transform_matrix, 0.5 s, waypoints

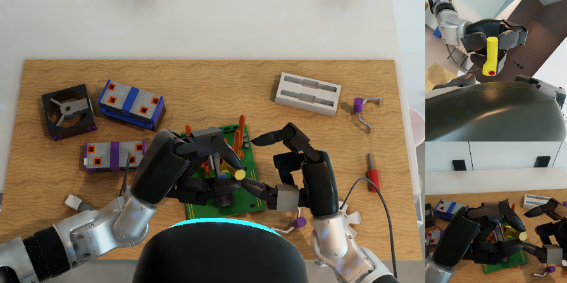R 257 -25 178, 5 98 17, 78 -14 61, 48, tips -31 54 137, -32 110 128, -56 40 57. L 226 -5 215, 0 -98 -17, 75 -11 65, 12, tips -1 74 129, 3 92 132, 43 42 57. Camera 0 0 859, 38 4 -92, 9 -100 -1
right matrix: -0.629 0.776 0.048 0.257 -0.101 -0.143 0.984 -0.025 0.771 0.614 0.169 0.178; gripper: 0.048; thumb: -0.031 0.054 0.137; index: -0.032 0.110 0.128; middle: -0.056 0.040 0.057
left matrix: 0.663 0.749 0.004 0.226 0.133 -0.112 -0.985 -0.005 -0.737 0.653 -0.174 0.215; gripper: 0.012; thumb: -0.001 0.074 0.129; index: 0.003 0.092 0.132; middle: 0.043 0.042 0.057

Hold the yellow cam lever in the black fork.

right matrix: -0.614 0.789 0.025 0.250 -0.125 -0.129 0.984 -0.011 0.779 0.601 0.178 0.177; gripper: 0.055; thumb: -0.031 0.055 0.137; index: -0.032 0.109 0.128
left gripper: 0.000
